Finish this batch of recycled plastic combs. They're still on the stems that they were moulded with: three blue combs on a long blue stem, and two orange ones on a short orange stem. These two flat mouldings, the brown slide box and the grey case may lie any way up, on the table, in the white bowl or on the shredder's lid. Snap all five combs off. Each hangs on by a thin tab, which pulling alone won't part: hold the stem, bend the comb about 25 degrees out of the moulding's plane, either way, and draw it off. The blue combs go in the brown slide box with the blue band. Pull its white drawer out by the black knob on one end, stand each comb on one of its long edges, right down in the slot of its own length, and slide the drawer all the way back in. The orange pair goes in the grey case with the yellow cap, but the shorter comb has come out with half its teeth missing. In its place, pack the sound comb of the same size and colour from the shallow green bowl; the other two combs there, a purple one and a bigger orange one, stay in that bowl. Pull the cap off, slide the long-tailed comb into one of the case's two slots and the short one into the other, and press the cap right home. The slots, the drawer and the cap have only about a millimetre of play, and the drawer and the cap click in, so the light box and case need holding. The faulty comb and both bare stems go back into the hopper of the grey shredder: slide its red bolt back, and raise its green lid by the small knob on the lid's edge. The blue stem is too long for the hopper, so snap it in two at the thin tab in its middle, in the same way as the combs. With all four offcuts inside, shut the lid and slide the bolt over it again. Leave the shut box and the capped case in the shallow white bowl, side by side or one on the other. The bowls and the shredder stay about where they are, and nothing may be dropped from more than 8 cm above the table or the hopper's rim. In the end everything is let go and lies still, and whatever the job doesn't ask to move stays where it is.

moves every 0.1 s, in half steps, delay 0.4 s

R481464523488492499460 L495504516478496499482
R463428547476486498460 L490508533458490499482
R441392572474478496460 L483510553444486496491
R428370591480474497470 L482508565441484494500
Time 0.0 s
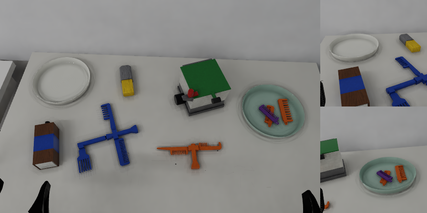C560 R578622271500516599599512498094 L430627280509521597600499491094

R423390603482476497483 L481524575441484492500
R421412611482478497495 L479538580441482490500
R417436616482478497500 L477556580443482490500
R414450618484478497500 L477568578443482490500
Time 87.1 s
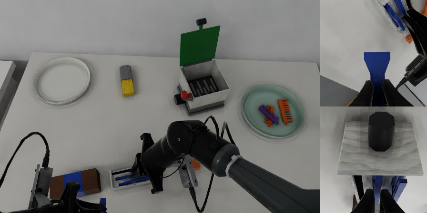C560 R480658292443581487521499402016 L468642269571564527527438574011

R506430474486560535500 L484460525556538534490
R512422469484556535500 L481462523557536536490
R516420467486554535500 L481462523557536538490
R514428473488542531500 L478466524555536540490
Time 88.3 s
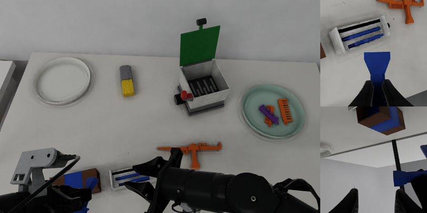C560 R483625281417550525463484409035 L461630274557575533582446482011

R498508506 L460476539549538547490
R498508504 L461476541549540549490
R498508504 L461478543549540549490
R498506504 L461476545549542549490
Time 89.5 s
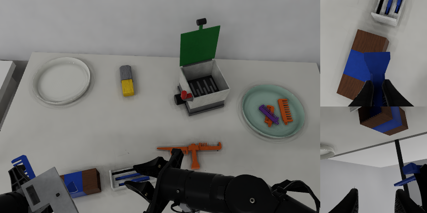C560 R483626282418550527460483410035 L446633275523590537549522416011

L482474559539554550490
L486476559539554550490
L488476559537556550490
L492474559537558548490
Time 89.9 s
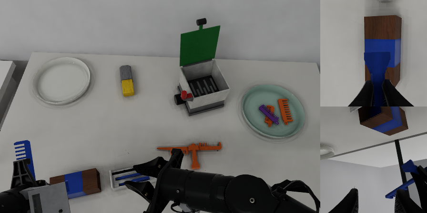C560 R483626282418550527460483410035 L441633278511590542516540410011

L498472558535558548490
L504472558535560548490
L506470558535560548490
L512470557535562548490
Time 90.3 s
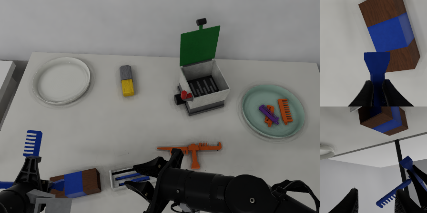C560 R483626282418550527460483410035 L438635281500588547480546413011

L516470555533564548490
L522470553531566546490
L528470552531566546490
L531470550531566546490
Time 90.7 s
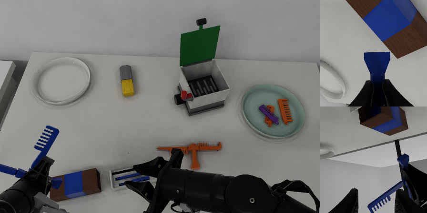C560 R483626282418550527460483410035 L436635284493585553446542427011

L535470548531568546490
L541470543531568546490
L545472541531570546490
L549472539529570544490
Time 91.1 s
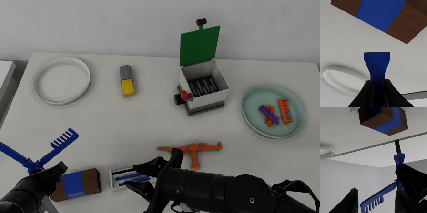C560 R483626282418550527460483410035 L437636287490580560419529448011

L552472535529570544490
L556474530529572544490
L558476528529572544490
L562476524529572544490
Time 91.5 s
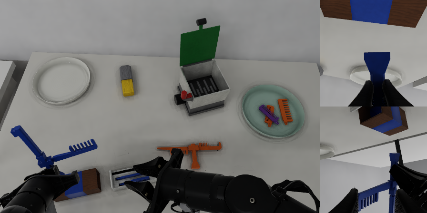C560 R483626282418550527460483410035 L440636289491574567403510476011

L563478518529572544490
L563478514527566540490
L559478512526562536490
L551476513524552528490
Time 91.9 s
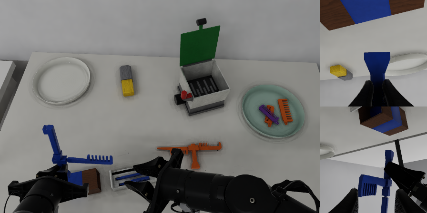C560 R483626282418550527460483410035 L445637291497568573401489506011

L545476513521544521490
L537474514519534513490
L533472514517526509490
L529472514516522505490
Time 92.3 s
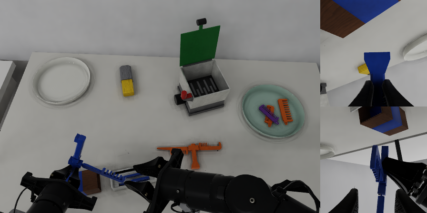C560 R483626282418550527460483410035 L451638291505564577410469531011

L527472514516520505490
L527472514516518503490
L527472514514518503490
L523474513514516503490
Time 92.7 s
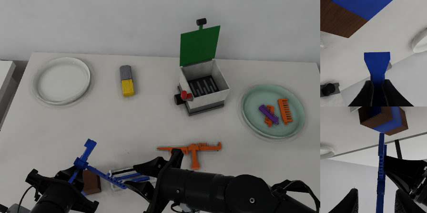C560 R483626282418550527460483410035 L452639291508563577415464538011

L517478511512512503490
L513480509510508503490
L507486508506506502490
L504490506
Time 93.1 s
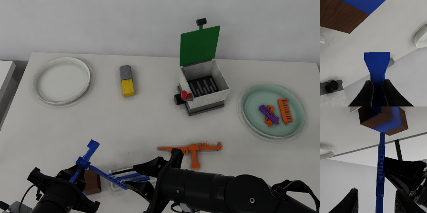C560 R483626282418550527460483410035 L454638291510561578417462541011

L502492504
L500494502
L498498502
hold
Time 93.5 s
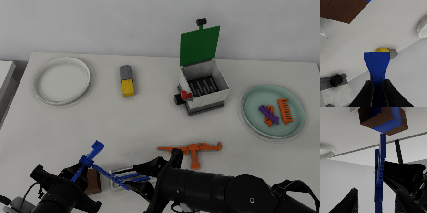C560 R483626282418550527460483410035 L456636292513559580420459543011

hold
hold
hold
R480508503
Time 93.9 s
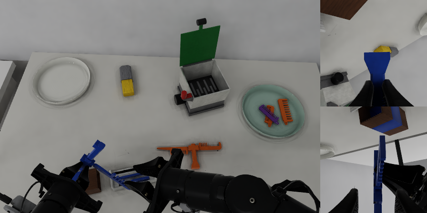C560 R483626282418550527460483410035 L456636292514558580420459544011

R462516508
R451520509
R449520509
R462512508
R474504506
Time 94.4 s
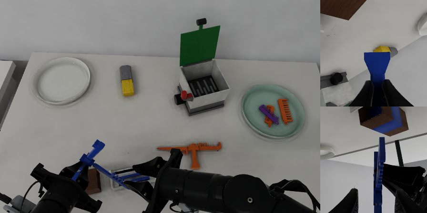C560 R482627282418550527460484410035 L456636292514558580420459543011

R486496503
R490490501
R494488500502500504465
R496488498502500504465
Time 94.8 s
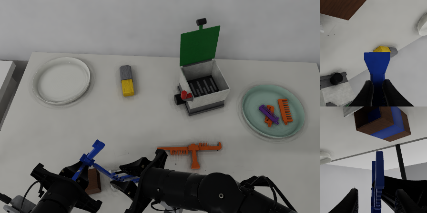C560 R475632283418551527460483410035 L456636292514558580420459543011

R496490498502498502480
R498492496
R498492498
R498492498
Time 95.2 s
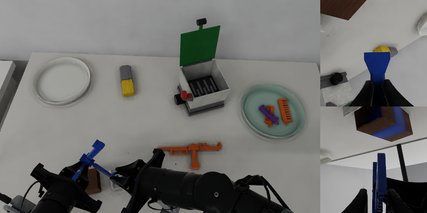C560 R473632284418550527460483410012 L456636292514558580420459543011

R500494504508484501497
R503494512516470501497
R505496518522460499497
R503496520522456499497
